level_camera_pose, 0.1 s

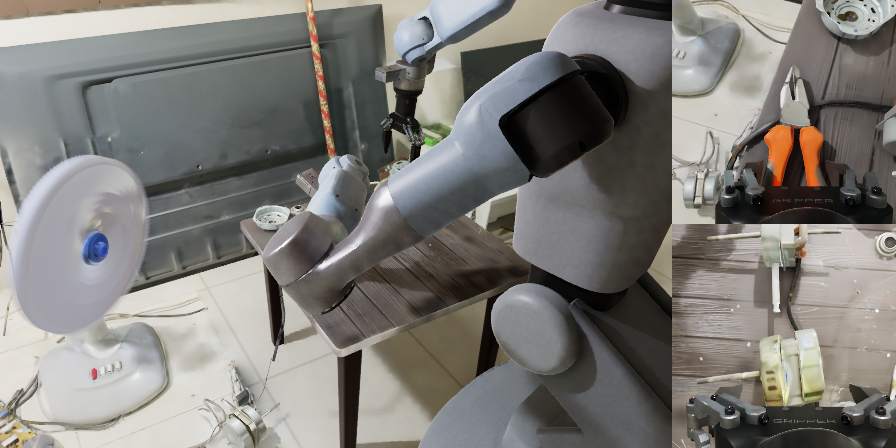R 156 623 1298, -7 100 -7, -54 2 84, 103. L -76 770 1060, -31 90 31, 70 -1 72, 64. Camera 1196, 0 53 85, 100 0 0
R539656574493600493446502584103 L481693515469590531570499572064

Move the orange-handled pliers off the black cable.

R539656574493600494446501584103 L481693515469590531570500571023
